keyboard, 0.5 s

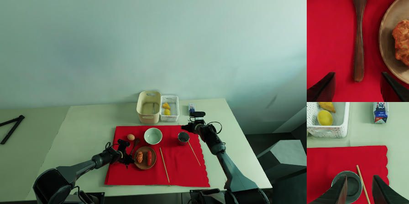R 211 703 426, -3 78 62, 100 6 -3, 31. L -203 861 301, 11 95 28, 94 0 -35, 56. Camera 920, -3 75 66, 100 3 0

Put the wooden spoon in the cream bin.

R> d29 r2 s35 k2 e2 l1 L> x1
